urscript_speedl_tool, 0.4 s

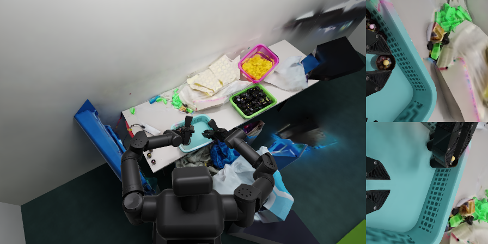R 166 1318 692, -50 74 45, 67 0 74, 17. L 49 1274 722, 15 69 71, 98 -1 -20, 27. Camera 1388, 0 86 51, 100 0 0

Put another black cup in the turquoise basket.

speedl(in_tool([0.000, 0.000, 0.000, 0.00, 0.00, 0.00]), a=5) # right
rq_move(216) # right
speedl(in_tool([-0.022, 0.010, 0.038, -0.01, 0.00, 0.01]), a=5) # left
rq_move(216) # left
